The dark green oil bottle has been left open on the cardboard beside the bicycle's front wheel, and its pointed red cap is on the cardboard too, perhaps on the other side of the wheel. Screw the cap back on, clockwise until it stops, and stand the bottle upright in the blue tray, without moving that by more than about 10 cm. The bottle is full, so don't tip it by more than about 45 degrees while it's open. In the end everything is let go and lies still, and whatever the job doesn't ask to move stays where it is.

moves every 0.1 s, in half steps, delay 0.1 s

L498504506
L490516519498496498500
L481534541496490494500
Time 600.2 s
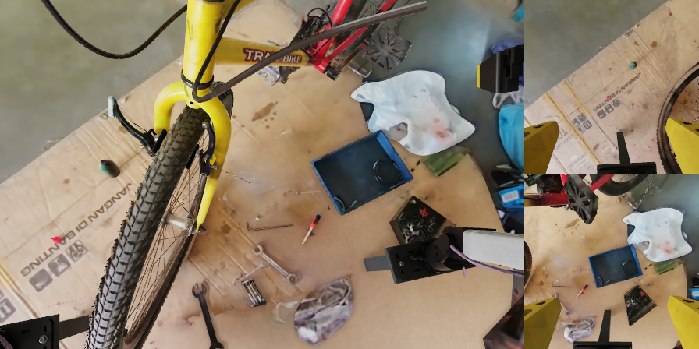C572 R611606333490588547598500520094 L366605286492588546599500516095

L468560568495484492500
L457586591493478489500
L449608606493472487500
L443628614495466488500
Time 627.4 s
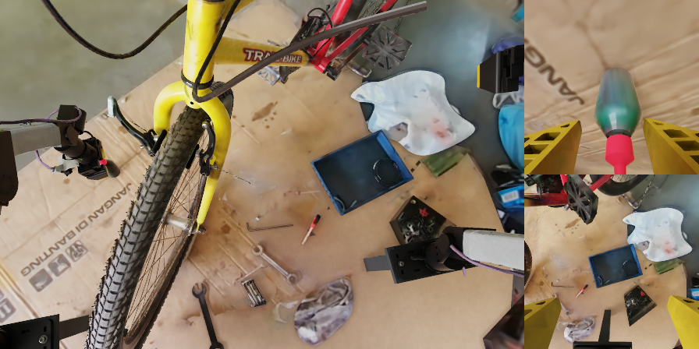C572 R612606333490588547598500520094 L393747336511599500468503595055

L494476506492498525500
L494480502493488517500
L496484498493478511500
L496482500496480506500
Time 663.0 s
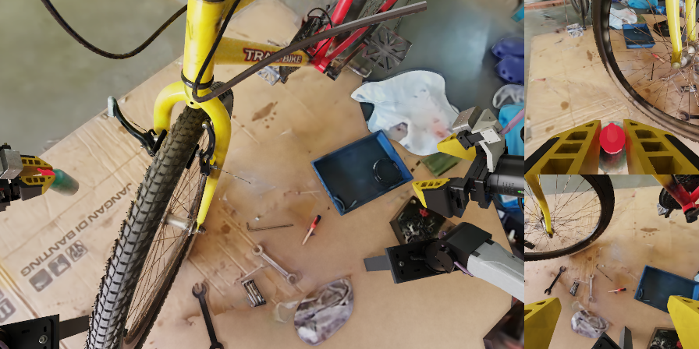C572 R577619293441572535561512578094 L406660301579548538543501410019

R472500474503482512500 L527436458494506496490
R467504465505478514500 L532422454496506496490
R472500472503482512500 L525432464498506496490
R474498476505484512500 L525430468498504496490
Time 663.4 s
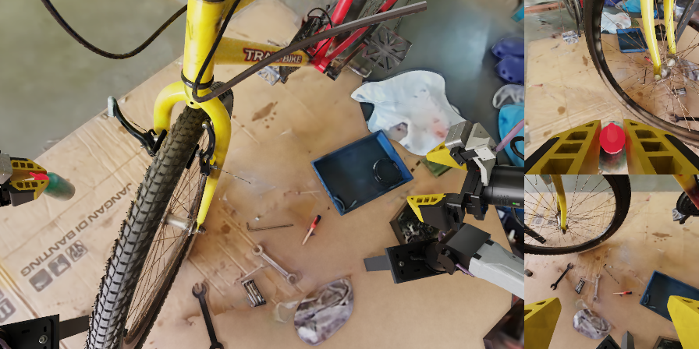C572 R573620288435570530552513585094 L409651295580548536541501409019

R472498478505482512500 L524426470496504496490
R470502470505478514500 L531412466498506496490
R476500478503484512500 L524424474
R476496476503484512500 L524424472
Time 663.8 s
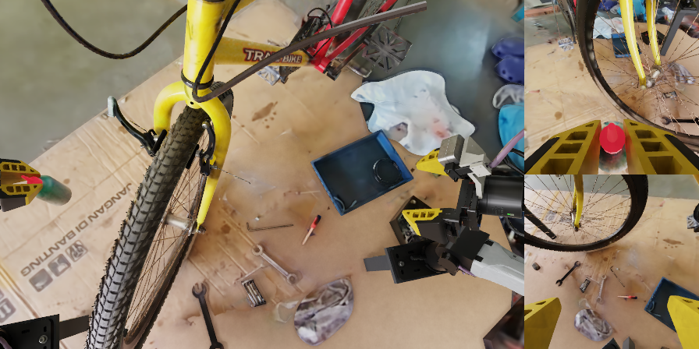C572 R570621284430567524543513589094 L413640291581547534538502408019

R472496474503480512500 L525426468494502498490
R470498468505478514500 L531414464496504498490
R476498476503484512500 L522426474
R474496476503482514500 L522430472
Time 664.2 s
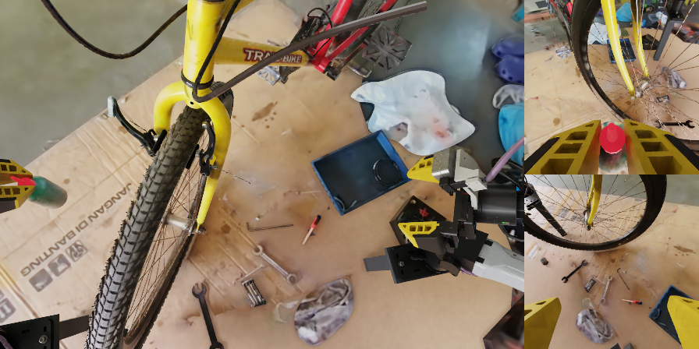C572 R567622279425564517532513594094 L417629287582547532536501407019

R472496478505482514500 L524430470494502498490
R468498469505478514500 L531418468
R474496474503482512500 L524428476
R474492476503484514500 L524430474498500500490
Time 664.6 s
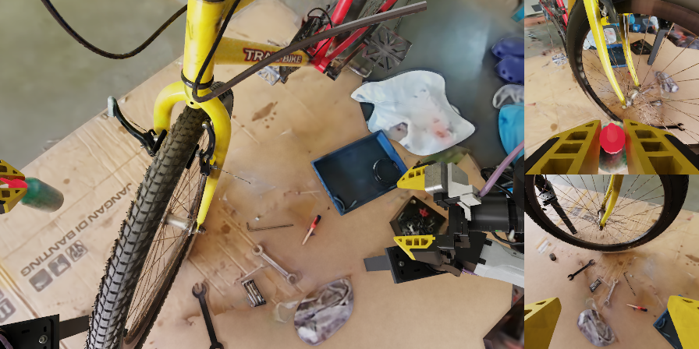C572 R564624274422562509522513597094 L421619283583546530534500406019

R474494478505484514500 L526430472496500500490
R470496470505478514500 L532420470498502502490
R476494478505484512500 L524432476
R472494478505484514500 L524432474
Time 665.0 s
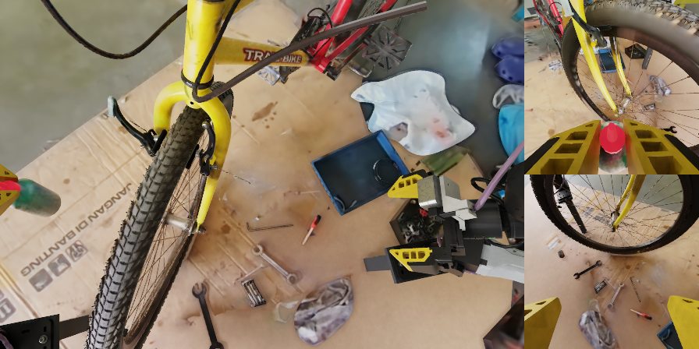C572 R561624270419559503512512598094 L426609279584546528531500405019

R470494474505480516500 L526434474498498500490
R466498469505478516500 L534422471500500500490
R472492476505484514500 L526434478
R470490472505482516500 L526432480
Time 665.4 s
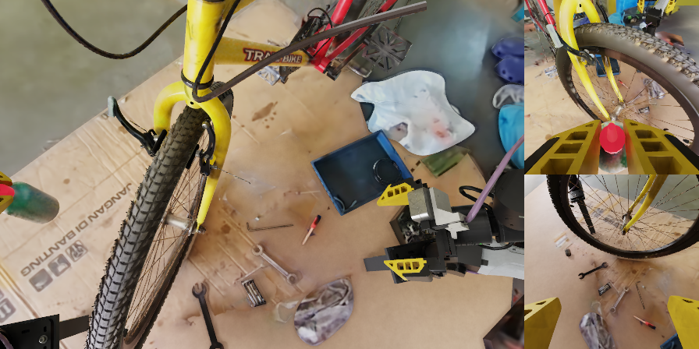C572 R558626266417556496502511599094 L431599275585546525529499404019

R466492471507480517500 L530432478500498502490
R462498469507478517500 L540420477
R468496475505484512500 L529436486
R466496473507482515500 L529446490498494500490
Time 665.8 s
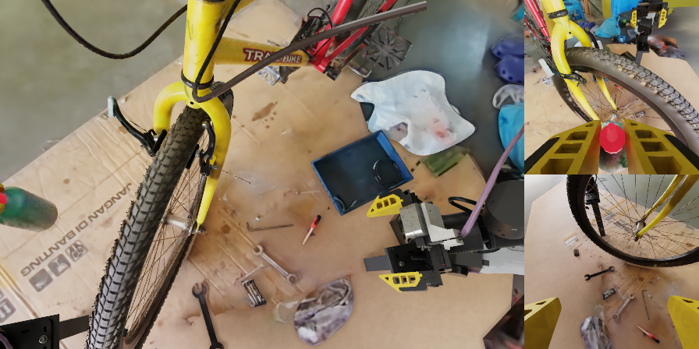C572 R554627261416553488492510599094 L438587269586546523526501403019

R462498469507480517500 L535448493496494502490
R459504465509478517500 L545434490500496500490
R466500473507482515500 L535442495
R462498471507482517500 L535444495502492500490
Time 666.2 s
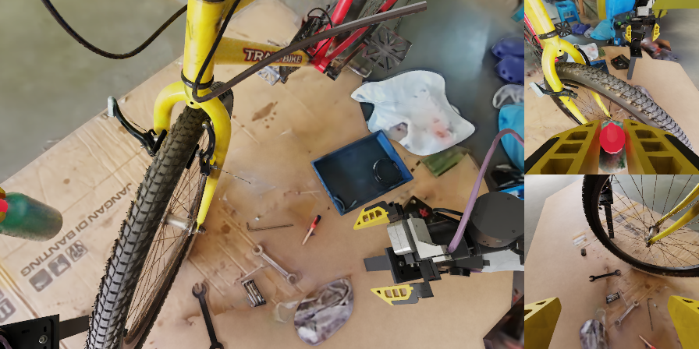C572 R550630255416551480481507598094 L444580266586547520523499403019

R461498467509482519500 L543446495502492500490
R455504456509478519500 L557436495502494500490
R463500467507484517500 L542448499504492498490
R473490486507492517500 L544452504504490498490
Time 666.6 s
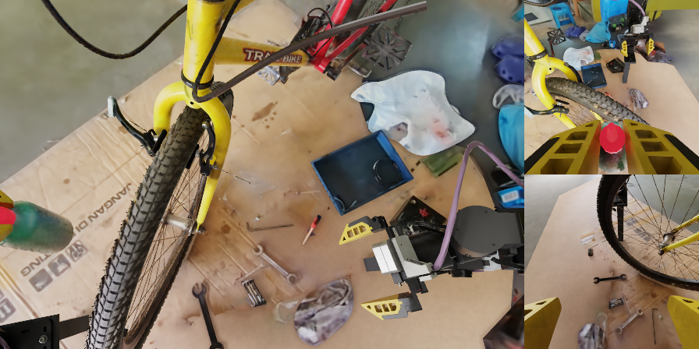C572 R545633249417549472470504595094 L453572262586548517521498402019

R482482499505498516500 L552456502504490498490
R490484501503500512500 L568448497504492498490
R492488501503500510500 L554458504504490496490
R494490500503500508500 L554468508504488496490
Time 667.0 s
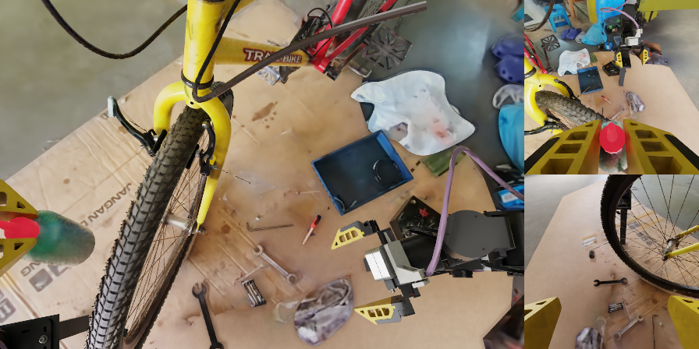C572 R544632249416547472469503595094 L463567258586549515518498402019

R494492500502500506500 L562474507504486496490
R496492500 L580468502506488494490
R498496500 L564470507508490495490
L563480513509486493490
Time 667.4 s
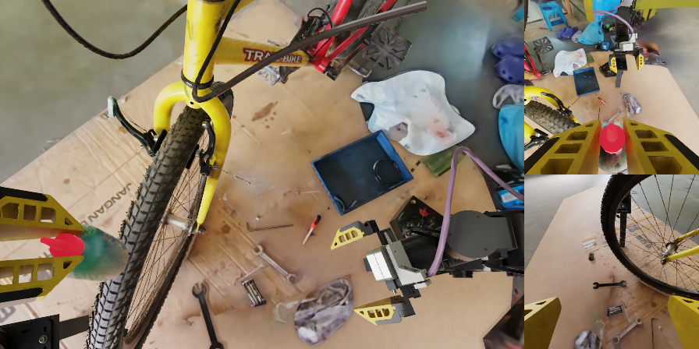C572 R543631249415545472469501595094 L473566255585551514518497402019

L567488513509486491490
L584490507509488489490
L573484510509490487490
L577496518509486487490
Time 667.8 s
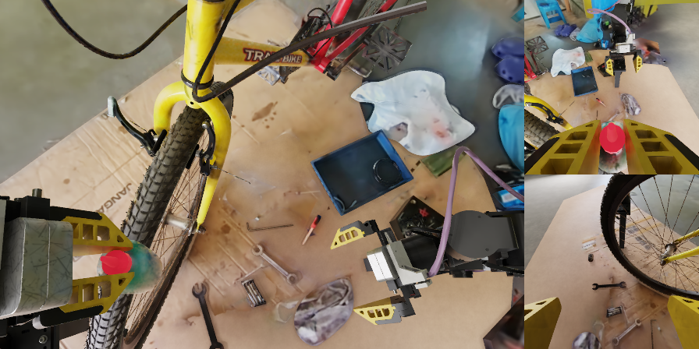C572 R543631249415544472469501595094 L483569252583553514518497402019

L579502518509486485490
L587506513511486485490
L575500514509490485490
L577506516509488483490
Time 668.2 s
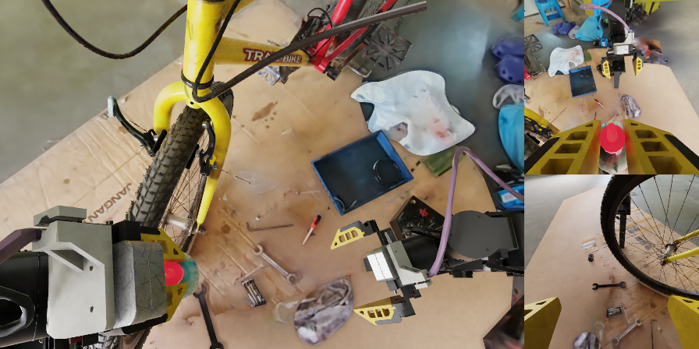C572 R543631249415544472469501595094 L492575250583554515519498402019

L575512516509488483490
L581520513509486483490
L569504512510488481490
L571508514510488481490
